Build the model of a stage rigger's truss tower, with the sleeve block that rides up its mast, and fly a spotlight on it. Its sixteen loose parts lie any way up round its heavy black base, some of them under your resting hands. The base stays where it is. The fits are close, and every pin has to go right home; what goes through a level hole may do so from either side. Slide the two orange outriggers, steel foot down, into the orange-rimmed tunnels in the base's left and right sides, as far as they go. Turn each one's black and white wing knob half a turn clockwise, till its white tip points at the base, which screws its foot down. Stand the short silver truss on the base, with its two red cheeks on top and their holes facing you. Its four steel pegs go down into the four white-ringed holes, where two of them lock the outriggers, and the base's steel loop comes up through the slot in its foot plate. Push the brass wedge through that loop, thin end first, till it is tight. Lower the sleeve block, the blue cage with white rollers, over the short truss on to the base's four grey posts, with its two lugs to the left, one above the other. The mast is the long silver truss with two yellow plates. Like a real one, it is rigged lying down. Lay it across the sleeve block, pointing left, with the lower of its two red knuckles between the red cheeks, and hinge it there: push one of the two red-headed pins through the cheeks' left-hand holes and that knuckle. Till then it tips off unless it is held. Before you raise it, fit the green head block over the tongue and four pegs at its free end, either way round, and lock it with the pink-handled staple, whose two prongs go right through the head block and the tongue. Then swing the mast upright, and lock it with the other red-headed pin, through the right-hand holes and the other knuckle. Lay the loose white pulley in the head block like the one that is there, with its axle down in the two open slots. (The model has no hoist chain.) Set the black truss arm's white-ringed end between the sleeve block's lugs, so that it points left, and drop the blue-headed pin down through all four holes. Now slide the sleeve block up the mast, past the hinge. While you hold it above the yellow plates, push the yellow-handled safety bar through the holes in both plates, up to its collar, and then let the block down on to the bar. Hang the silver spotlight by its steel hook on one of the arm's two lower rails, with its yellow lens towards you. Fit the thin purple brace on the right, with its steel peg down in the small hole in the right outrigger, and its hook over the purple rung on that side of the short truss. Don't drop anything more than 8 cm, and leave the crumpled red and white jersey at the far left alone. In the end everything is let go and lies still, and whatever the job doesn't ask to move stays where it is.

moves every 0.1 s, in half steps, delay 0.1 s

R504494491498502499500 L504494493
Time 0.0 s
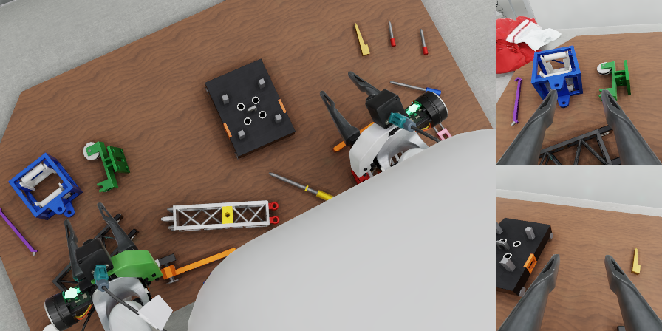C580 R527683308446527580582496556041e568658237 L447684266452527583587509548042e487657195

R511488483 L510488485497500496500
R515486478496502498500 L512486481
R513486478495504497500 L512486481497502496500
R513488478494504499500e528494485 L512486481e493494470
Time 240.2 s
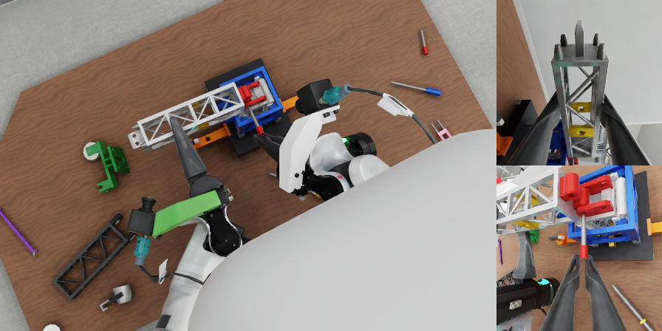C580 R502677291439564547579550535006e561658241 L475673291459499591506400502032e478654216

R497498505
R497500505e505500513
R498500504e505500512
R497500505
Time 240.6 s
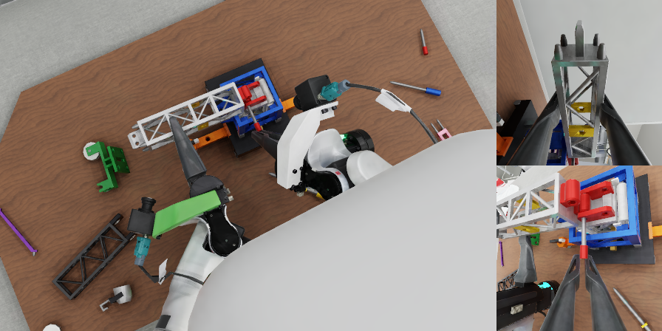C580 R501677292439564547579550534006e561658243 L475673291459499591506400502032e478654216

R497500505
R497500505
hold
hold
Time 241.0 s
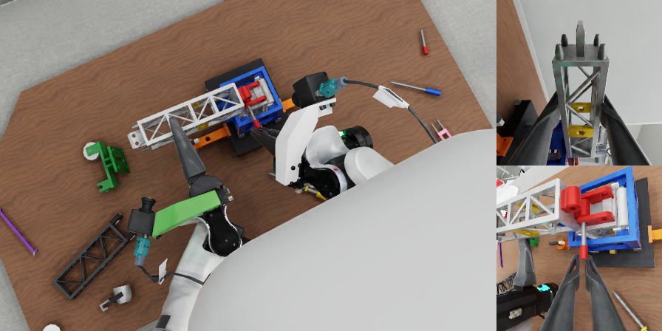C580 R501677292439564547579550535006e561658244 L475673291459499591506400502032e478654216

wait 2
R499500502
R498500504
R497500505
R496500507
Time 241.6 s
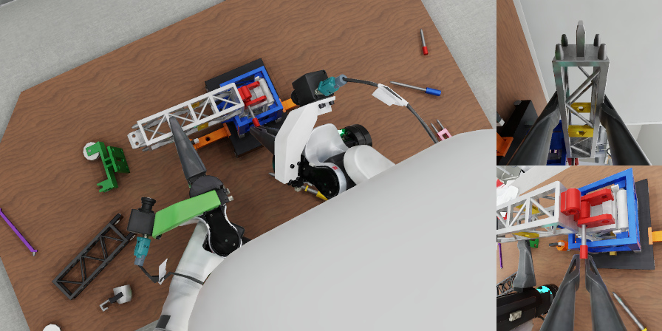C580 R501677293439564547579550535006e560658244 L475673291459499591506400502032e478654216

R496500507
R496500507
R497500505
R497500505
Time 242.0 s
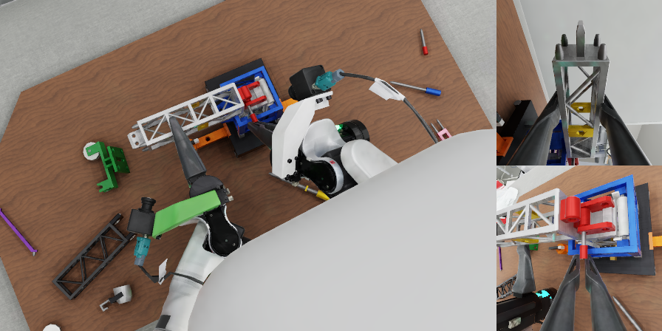C580 R500677294439564547579550535006e559658245 L475673291459499591506400502032e478654216

R497500505
R497500505
R497500505
R497500505
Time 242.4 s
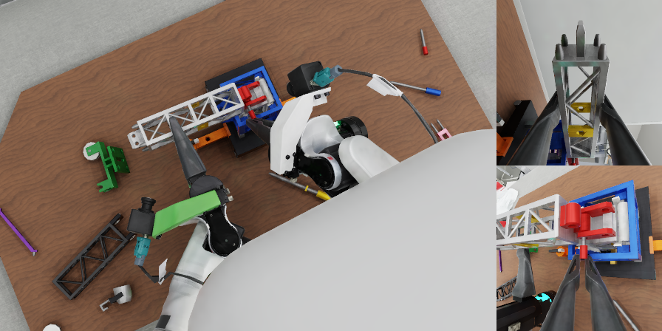C580 R500677295439564547579550535006e559657246 L475673291459499591506400502032e478654216

R497500505
R497500505
R497500505
R497500505
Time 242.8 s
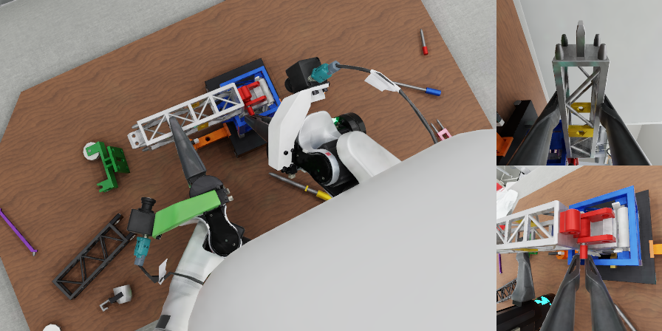C580 R499677296439564547579550535006e558657247 L475673291459499591506400502032e478654216

hold
hold
hold
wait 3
R500498500502502501514 L500502500499500497490
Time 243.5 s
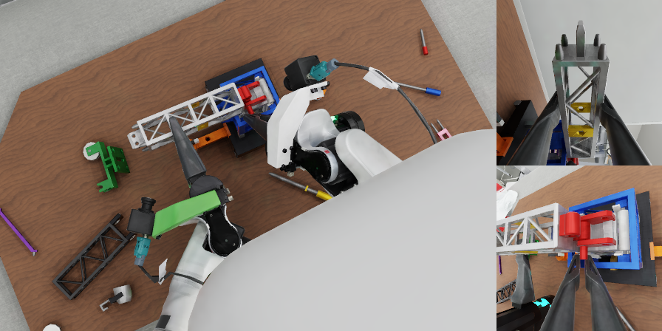C580 R499677297439564547579550535006e558657247 L475673291459499591506400502032e478654216

L500504500500500496490
R507496495 L500506500500500496490
R513488491500500500492 L500506500501500494490
R518488486499500497491 L498504499500500496514
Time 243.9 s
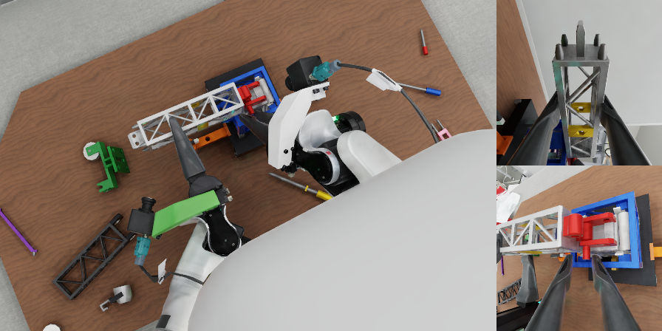C580 R499676297439563548579550535017e559657247 L475673291459500591503400501032e478654216

R518488486499500497494 L500502500500500500510
R515490487 L500502500500500500507
R515490487
R511494492
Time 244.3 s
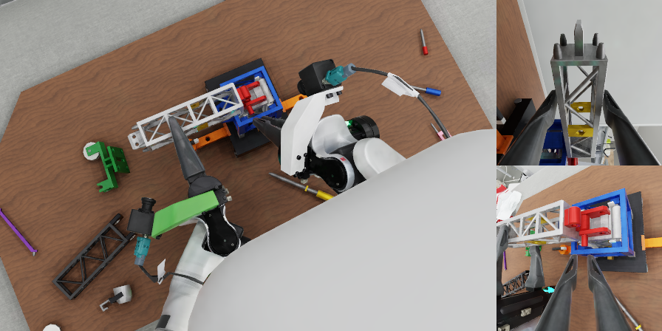C580 R503673294439563548579550535010e561658245 L475674291459500591503400501040e478654216

R504500495 L503500495
R502502496 L505500489
L505502485
L503502490
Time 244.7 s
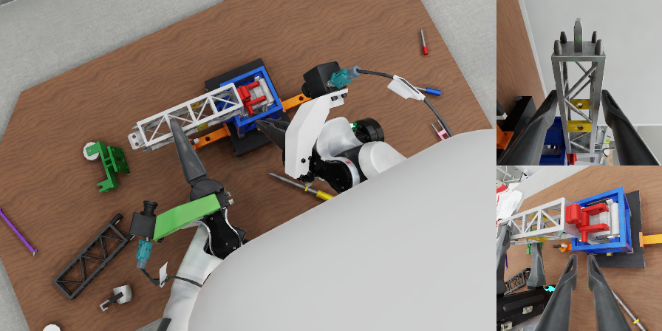C580 R503672294439563548579550535010e562658245 L476674290459500591502400501040e478655215

L503502490
L503500488
L503502488
L504502491
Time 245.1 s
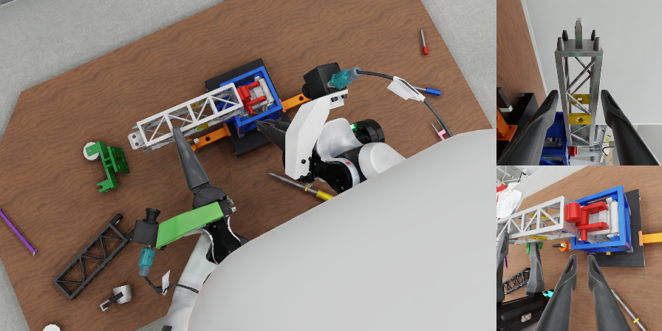C580 R503672293439564548580550535010e562658245 L477674288459500591502400501040e478655213

L504502491
Re493500492 L504500493
Re493500492 L501500494
L501502494
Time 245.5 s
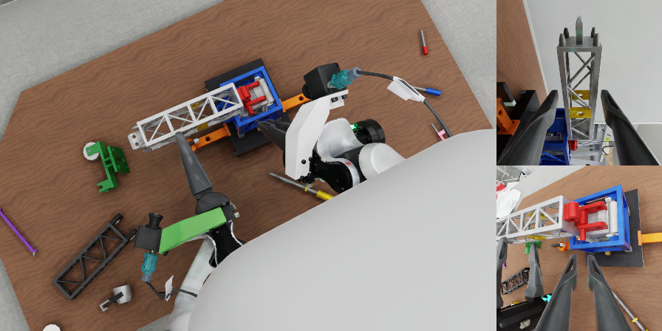C580 R504672293440564548580549535010e562658244 L477674287459500591502400501040e478655212

L501502494
L504500493
L504500493
L503502495
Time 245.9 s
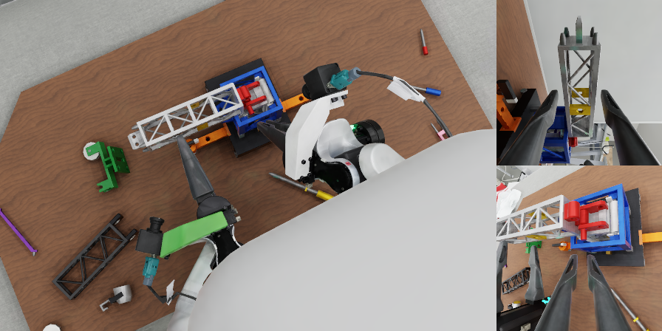C580 R503672293440564548580550534010e562658244 L478674285459500591502400501040e477656211

L501502494
L502500492
L502500492
L503502495
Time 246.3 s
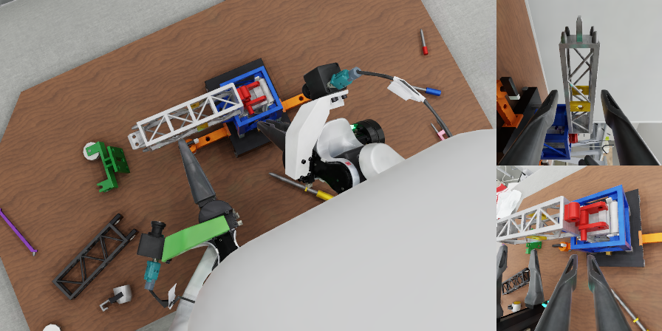C580 R503672293440564548580550534010e562658244 L478674284459500591502400501040e477656210

L503502495
L502500496
hold
hold
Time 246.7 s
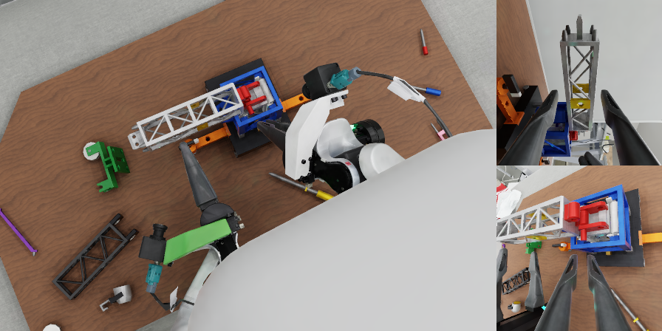C580 R503672293440564548580550534010e562658244 L479674284459500591502400501040e477656209

hold
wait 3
R508498502503498499500 L494506490499502502477
R515494501507498499500 L487512480496502505477
R515494501505498498500 L488510483496502505487
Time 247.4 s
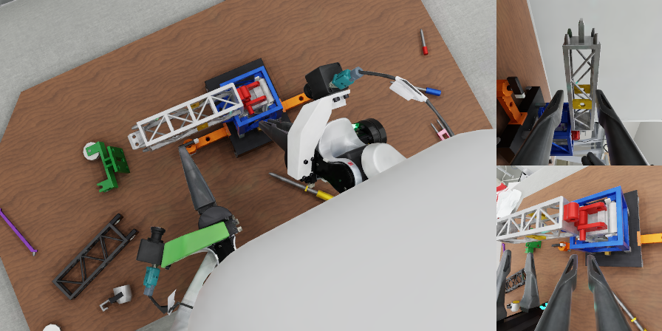C580 R504672293439563548579549536010e563658244 L478675282459501591503400502024e476656208

R519494503507496499500 L489508490489508513500
R525492503510496498500 L487510491482512522500
R519496503505498498500 L489506495489508517500
R517496502505496498500 L495502497494506513500
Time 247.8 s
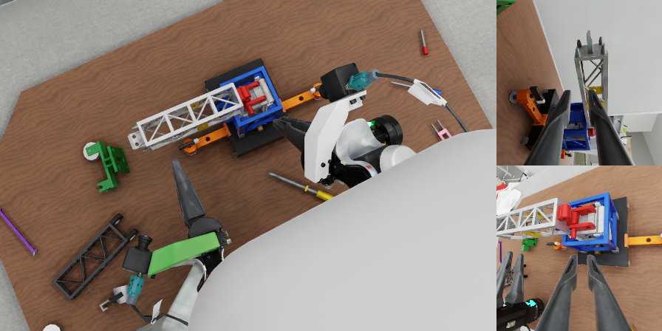C580 R508671294439561550579546540010e567658243 L475677280464505593514401510018e472655206

R523492503508496497500 L494502499491508513500
R529492505510496498500 L490504497488508514500
R525494503507496499500 L492504498491506513500
R524494505508496497500 L492504498491506513500
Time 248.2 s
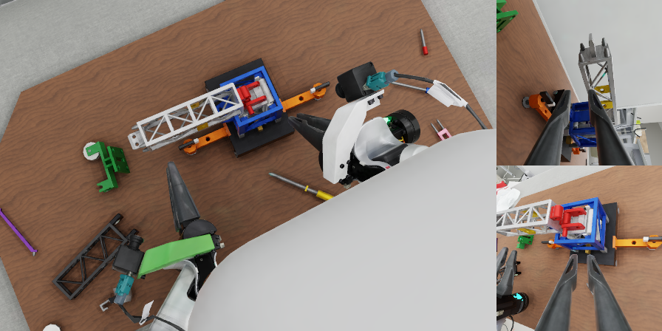C580 R513669294438559551578543545010e571657243 L474678279468508594524404516018e470654205

R526494506510496498500 L491504500489508513500
R528494507510496498500 L491502500488508514500
R525494503508496497500 L491502500491508513500
R524494505508496497500 L491504500492508512500
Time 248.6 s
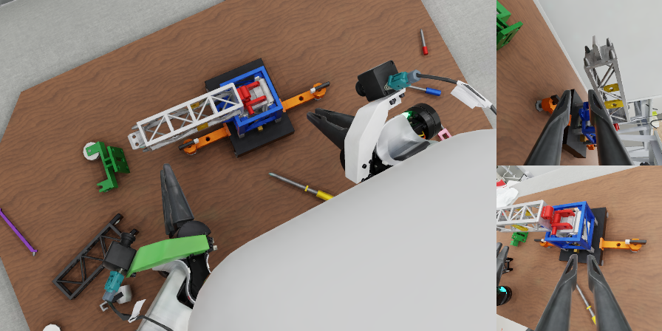C580 R518668295437557553578538550010e576656242 L472679278472512595534409522018e467653204

R527494509510496498500 L489504499491506513500
R529494510510496498500 L489504499490506515500
R528496507508496497500 L491504500488508514500
R528496507508496497500 L490504502489508513500
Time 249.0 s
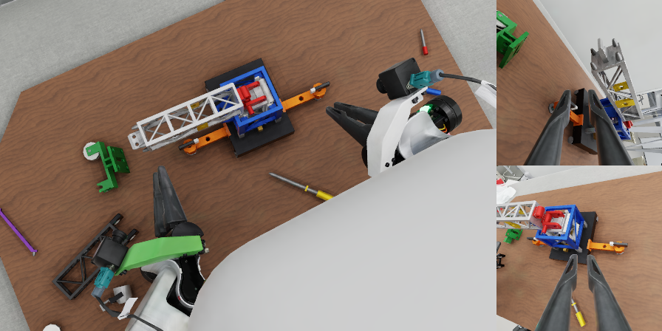C580 R524667297437555555576534555010e581655242 L470680278475517595545415527018e464651204

R527496509510496498500 L488504501491508513500
R527494509510496498500 L488504501490508515500
R528496507508496497500 L488506501490506515500
R515498505 L495502502494504508500e499500497
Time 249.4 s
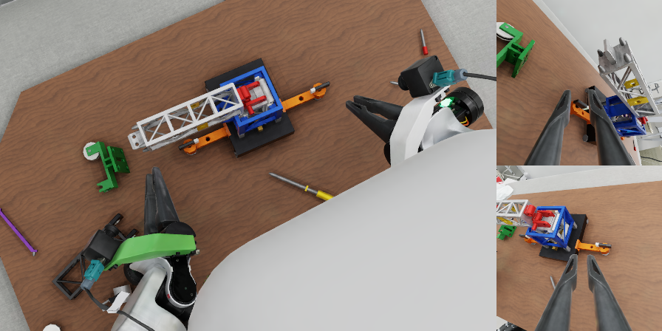C580 R530666298436552556575529559010e585653241 L468681278478521595555422530018e461650204

R515498505504496500500 L493504501494504508500
R522496509507496499500 L491506500493506510500
R529496510508496497500 L488506501489506513500
R529496510508496497500 L487504503488506514500
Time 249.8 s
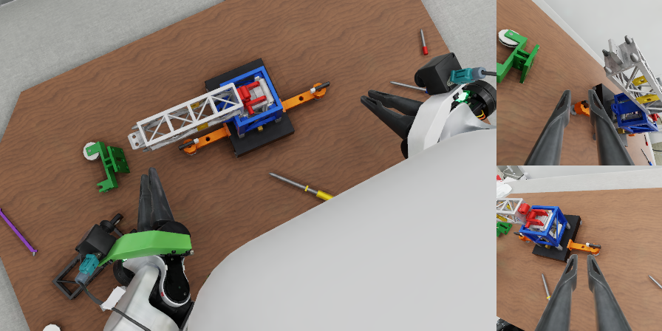C580 R534665300435550557574525563010e588651241 L466682278480525595561428532018e460649204

R517498506e505498494 L492502503494504508500
R517498506504498500500e504498493 L493502501496504509500
R523498507507496499500 L490506502492506512500
R529498510510496498500 L487506503488508514500
